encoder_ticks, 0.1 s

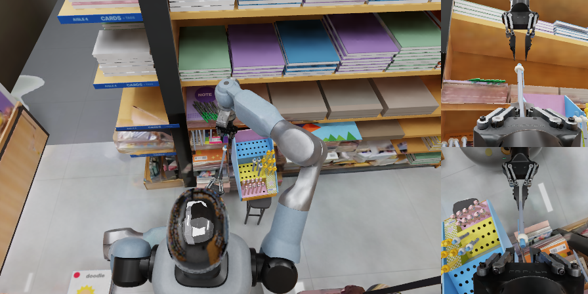R joints -110 -78 81 69 41 35 -78, 535 -54 305, -4 0 -100, 26 97 -1, 25. L joints 36 -61 51 -106 -10 -17 -66, 463 -34 195, 93 -23 29, -25 -97 0, 9. Camera -141 -49 1286, 55 2 -83, 4 -100 0
796,1163,2970,2832,2510,2451,1155,25,2453,1354,2626,846,1931,1856,1295,9

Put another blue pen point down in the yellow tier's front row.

798,1164,2970,2835,2509,2450,1156,25,2456,1354,2627,846,1931,1856,1297,0
